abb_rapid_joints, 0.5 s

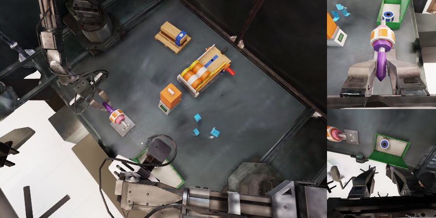R joints 42 6 2 -7 77 123, -252 -152 188, 6 12 -99, 18 -98 -11, 43. L joints -49 4 41 79 42 -116, -197 115 102, 10 -78 -61, -99 -10 -3, 14. Camera -187 -190 793, 19 22 -96, 74 -67 -1
T_ROB_R: MoveAbsJ [42.0,6.3,2.4,-7.5,76.9,122.9], vmax, fine, tool0;
T_ROB_R: g_MoveTo 43.5;
T_ROB_L: MoveAbsJ [-49.4,4.0,41.2,78.5,42.3,-115.8], vmax, fine, tool0;
T_ROB_L: g_MoveTo 14.2;

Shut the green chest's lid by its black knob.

T_ROB_R: MoveAbsJ [42.7,8.8,2.2,0.0,77.3,137.2], vmax, fine, tool0;
T_ROB_R: g_MoveTo 44.2;
T_ROB_L: MoveAbsJ [-48.5,6.1,41.6,77.4,38.4,-116.7], vmax, fine, tool0;
T_ROB_L: g_MoveTo 0.0;
